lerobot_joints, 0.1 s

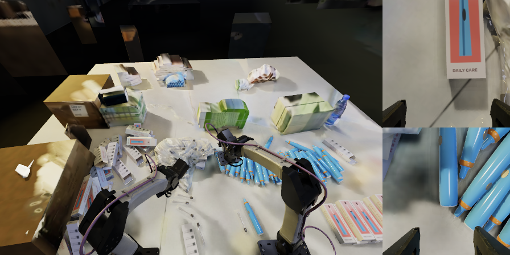R joints 28 108 86 -51 6 19, 381 -129 125, 31 4 -95, 14 -99 0, 41. L joints -37 90 58 -50 -29 -70, 279 201 102, 38 32 -87, 58 -81 -4, 65. Camera -98 61 882, 70 -2 -71, -5 -100 -2
{"right_j1.pos": 28.0, "right_j2.pos": 107.6, "right_j3.pos": 85.6, "right_j4.pos": -50.7, "right_j5.pos": 6.3, "right_j6.pos": 18.9, "right_grip.pos": 46, "left_j1.pos": -37.0, "left_j2.pos": 90.5, "left_j3.pos": 57.7, "left_j4.pos": -50.0, "left_j5.pos": -29.3, "left_j6.pos": -70.4, "left_grip.pos": 72}

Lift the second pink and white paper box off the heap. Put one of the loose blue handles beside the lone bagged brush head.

{"right_j1.pos": 27.1, "right_j2.pos": 112.9, "right_j3.pos": 94.2, "right_j4.pos": -54.8, "right_j5.pos": 5.7, "right_j6.pos": 18.5, "right_grip.pos": 45, "left_j1.pos": -33.5, "left_j2.pos": 93.0, "left_j3.pos": 61.3, "left_j4.pos": -46.9, "left_j5.pos": -31.1, "left_j6.pos": -66.7, "left_grip.pos": 73}
